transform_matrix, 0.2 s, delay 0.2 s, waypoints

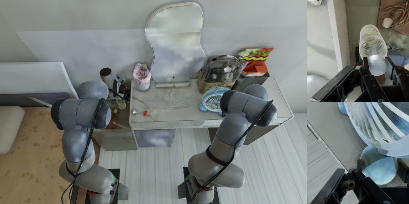R 461 -572 183, 41 54 -73, 78 -62 -1, 59. L 600 245 256, 15 -3 -99, 3 100 -3, 33. Camera -122 -17 1369, 51 0 -86, -2 -100 -1
right matrix: 0.462 0.784 0.415 0.461 0.568 -0.621 0.541 -0.572 0.681 -0.014 -0.732 0.183; gripper: 0.059
left matrix: -0.988 0.026 0.151 0.600 0.022 0.999 -0.030 0.245 -0.151 -0.026 -0.988 0.256; gripper: 0.033

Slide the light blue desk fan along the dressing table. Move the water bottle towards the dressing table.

right matrix: 0.576 0.615 0.538 0.449 0.443 -0.788 0.426 -0.502 0.687 -0.007 -0.727 0.192; gripper: 0.020
left matrix: -0.990 0.008 0.143 0.617 0.009 1.000 0.004 0.232 -0.143 0.005 -0.990 0.209; gripper: 0.000
